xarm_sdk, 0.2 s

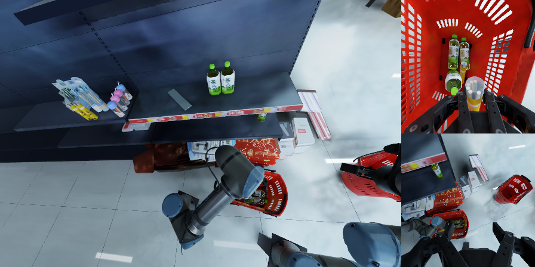R 373 -367 1023, 45 -1 -89, -1 -100 0, 87. L 305 -89 348, -27 -2 -96, -93 -27 26, 34. Camera 71 4 1596, 42 35 -84, 38 -90 -19
right.set_servo_cartesian([372.7, -367.1, 1022.7, 179.9, -26.9, -0.6])
right.set_gripper_position(848)
left.set_servo_cartesian([305.1, -89.2, 348.2, 164.7, 3.1, -74.3])
left.set_gripper_position(332)

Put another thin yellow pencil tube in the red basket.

right.set_gripper_position(849)
left.set_servo_cartesian([284.0, -101.3, 272.1, 164.0, 1.9, -81.2])
left.set_gripper_position(143)
